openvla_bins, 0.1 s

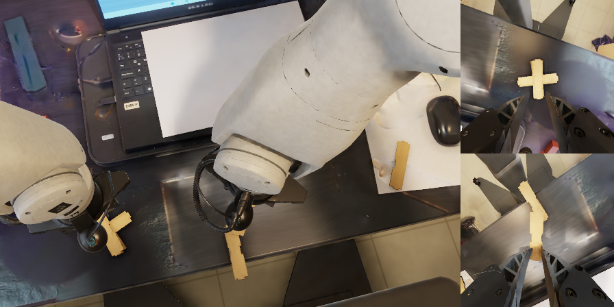R 33 67 772, 0 31 95, -93 -34 12, 20. L -210 99 777, 0 31 95, -86 48 -16, 35. Camera 817, 0 -32 -95

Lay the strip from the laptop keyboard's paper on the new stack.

128 130 129 129 124 120 44 127 128 129 128 127 126 113
